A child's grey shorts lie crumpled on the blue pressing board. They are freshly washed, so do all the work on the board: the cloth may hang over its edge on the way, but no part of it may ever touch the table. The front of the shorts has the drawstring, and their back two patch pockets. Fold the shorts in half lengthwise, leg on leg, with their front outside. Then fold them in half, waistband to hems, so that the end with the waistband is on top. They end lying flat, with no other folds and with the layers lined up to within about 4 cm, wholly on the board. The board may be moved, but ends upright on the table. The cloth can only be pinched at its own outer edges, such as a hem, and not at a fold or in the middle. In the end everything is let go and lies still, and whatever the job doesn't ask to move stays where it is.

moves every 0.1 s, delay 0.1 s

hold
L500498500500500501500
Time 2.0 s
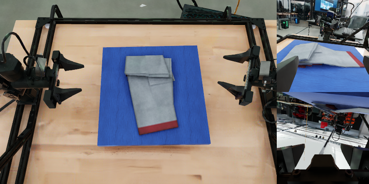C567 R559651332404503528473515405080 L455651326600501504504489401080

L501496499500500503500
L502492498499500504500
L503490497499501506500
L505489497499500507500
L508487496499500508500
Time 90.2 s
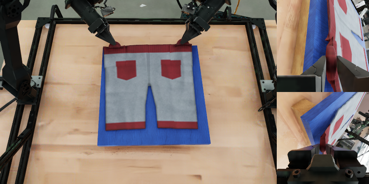C567 R537673372437549440500422437015 L475672371565549442502422437015

R504489504500500500523 L496490503500500500524
R508481507500500500508 L492481507500500500508
R519474500500503500500 L486475503501500498500
R528472491499507500500 L481475495502500496500
R532471487499509500500 L479475492503500495500
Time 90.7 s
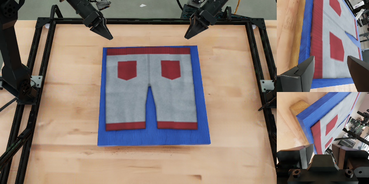C567 R543664371435549442497422437039 L470664372566548442500423436039

R533471487500509500500 L479475492503500496500
R532470487500508501500 L479475493503500496500
R533471487500508501500 L479475492502500496500
R519483492500505500500 L487485494
R506494497 L496495498
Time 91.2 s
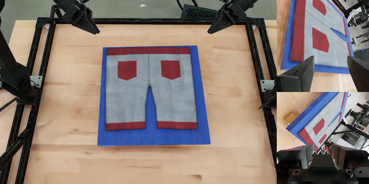C567 R558650366427549452489422438039 L461652369570545444494426433039

hold
hold
hold
hold
L513484494
L526470486
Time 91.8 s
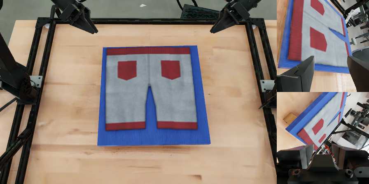C567 R558650366427549452489422438039 L462651368570545444494426433039

L520476489
L506492497
hold
hold
hold
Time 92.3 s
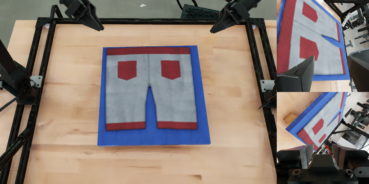C567 R558650366427549452489422438039 L467645365570545444495426433039

hold
L502502500502501500500
L508507499508506500500
L517513499515512500500
L526518498522518499500
L534523497528523498500
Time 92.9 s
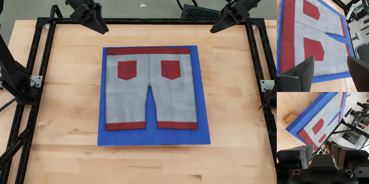C567 R558650366427549452489422438039 L473649365562555444483439423039

L543526495533527497500
L552527494537529495500
L561526489539531493500
L567523484540532491500
L572520476540532489500
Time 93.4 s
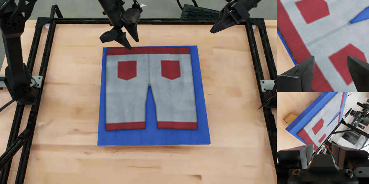C567 R558650366427549452489422438039 L500663360543581460436496423039

L573516469538531488500
L572511462536528487500
L567506455534526487500
L558503451530522488500
L548499453526518488500
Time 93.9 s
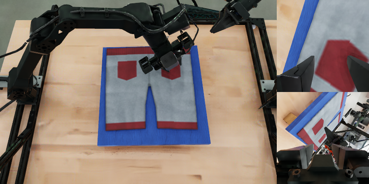C567 R558650366427549452489422438039 L534670340549587489414546476039

L537498457520515490500
L526498466515511492500
L515499480508506496500
L506499493503502498500
hold
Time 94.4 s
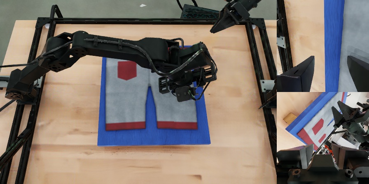C567 R558650366427549452489422438039 L545670326558581499419558502039

hold
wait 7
L501501501
L502503500
L503503500
L503503500
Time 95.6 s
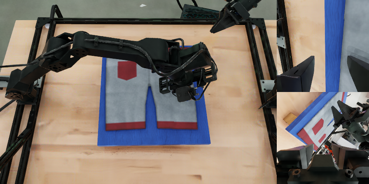C567 R558650366427549452489422438039 L546670326558581499419558502039

L503503500
L503503500
L503504500
L502502500
L501503500
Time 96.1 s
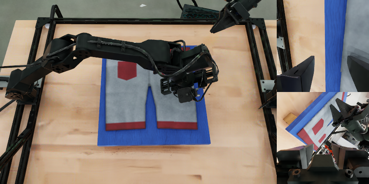C567 R558650366427549452489422438039 L547672326558581499419558502039

L500505501
L500503500
L501504500
L501504500
L500503500
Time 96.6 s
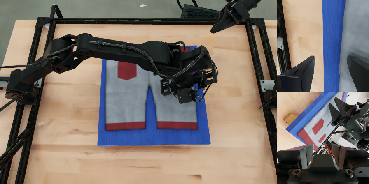C567 R558650366427549452489422438039 L547674326558581499419558502039

L500504500
L500507500
L500500500
L500500500
hold
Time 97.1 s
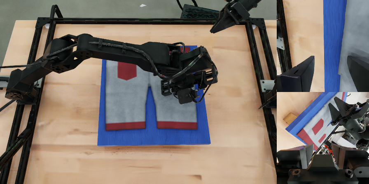C567 R558650366427549452489422438039 L547674326559581498419559502039

hold
L500503500500500499476
L500505500500500499476
L500504501500500500486
L500503501500500500482
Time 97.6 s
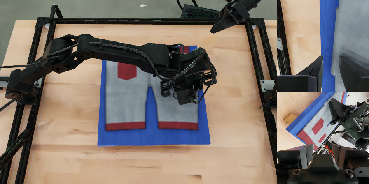C567 R558650366427549452489422438039 L547675326559581498419559502016

L501503500500500500484
L500503500500500500490
L500501500500500500490
L500501500500500500490
hold
